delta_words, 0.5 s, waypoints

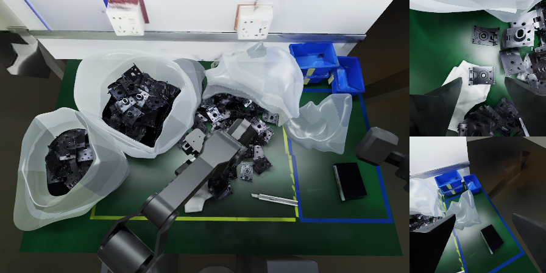R 390 460 156, 31 64 70, 91 1 -42, 86. L -10 707 197, -27 93 25, 74 3 67, 64. Camera 761, 0 94 35, 100 0 0

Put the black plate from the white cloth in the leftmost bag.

R tipaway 0 L left 4 down 43 away 2 tipaway 0 open 1
